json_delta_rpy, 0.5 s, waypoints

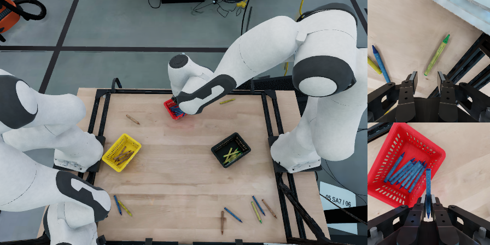R 194 5 114, -2 -7 -100, -45 -89 8, 7. L -270 380 42, 34 15 -93, -42 91 -1, 34. Camera -312 4 1016, 44 1 -90, 1 -100 -1

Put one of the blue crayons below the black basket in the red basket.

{"right": {"position": {"x": 63.9, "y": 32.6, "z": -41.5}, "rotation": {"roll": 4.2, "pitch": -1.2, "yaw": -9.5}, "grip": 0.00}, "left": {"position": {"x": 3.3, "y": 6.3, "z": -16.1}, "rotation": {"roll": 0.4, "pitch": 0.0, "yaw": 0.7}, "grip": 0.40}}
